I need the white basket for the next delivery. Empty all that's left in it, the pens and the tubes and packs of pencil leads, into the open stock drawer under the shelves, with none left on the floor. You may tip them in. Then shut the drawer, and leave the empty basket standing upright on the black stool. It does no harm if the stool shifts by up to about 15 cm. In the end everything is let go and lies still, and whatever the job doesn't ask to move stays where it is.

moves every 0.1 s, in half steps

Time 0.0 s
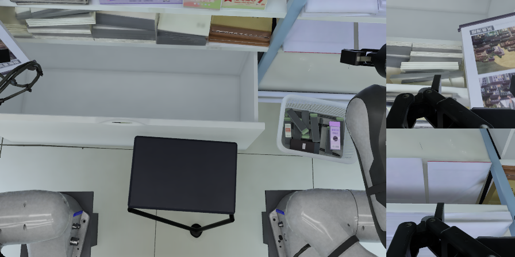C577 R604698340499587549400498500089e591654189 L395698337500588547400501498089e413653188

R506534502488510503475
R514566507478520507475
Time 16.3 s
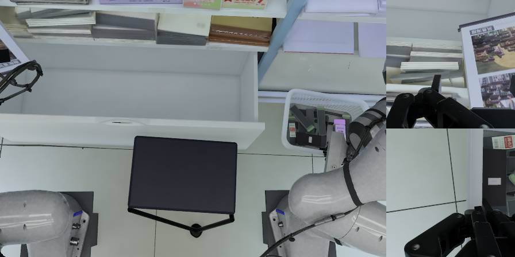C577 R627833308472593521514482597006e624663311 L395698337500588547400501498089e413653188

R541426476500464500494
R553394472502458500494
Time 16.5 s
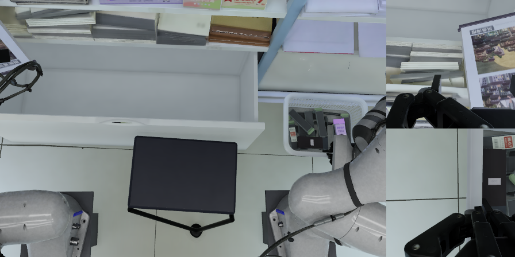C577 R630830305468593518502482598006e624660308 L395698337500588547400501498089e413653188

R557366471506452498494
R555348471508450498494
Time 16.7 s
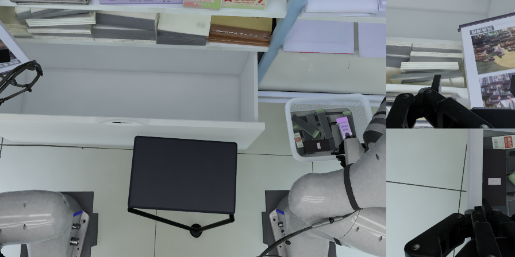C577 R635822302466593513488481597006e623653303 L395698337500588547400501498089e413653188

R543338474512448501494
R533336478514446503494
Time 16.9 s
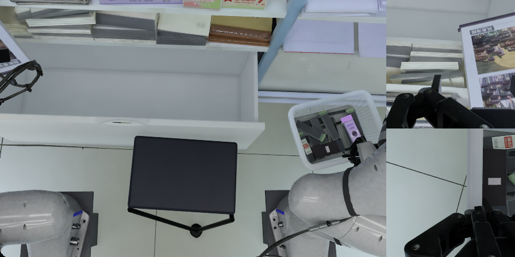C577 R640812299463593510473479594006e621645294 L395698337500588547400501498089e413653188

R519336485514444505494
R510340492514444505494
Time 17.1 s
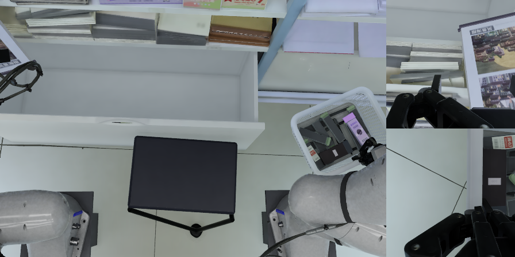C577 R643802296460591506458476587006e617637283 L395698337500588547400501498089e413653188

R498342508512444505494
R489346518512444503494
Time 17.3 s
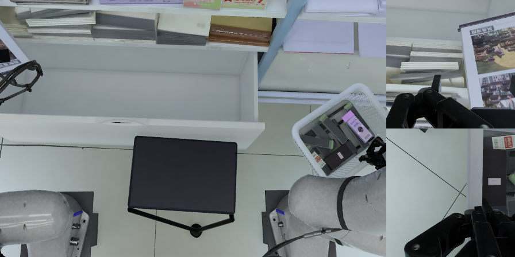C577 R643791294457590501444473579006e612632271 L395698337500588547400501498089e413653188

R476348535510444500494
R468350547508444498494
